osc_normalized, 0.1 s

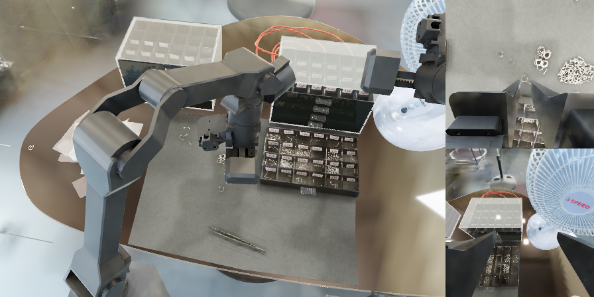R 356 -232 276, 77 -1 -64, -1 -100 0, 85. L 294 30 51, -3 2 -100, 99 13 -3, 13. Camera -119 -1 702, 55 9 -83, 16 -99 0

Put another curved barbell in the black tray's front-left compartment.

[0.000, 0.000, 0.000, 0.000, 0.000, 0.000, -0.98, -0.011, -0.097, -0.003, 0.000, -0.004, -0.043, 0.79]
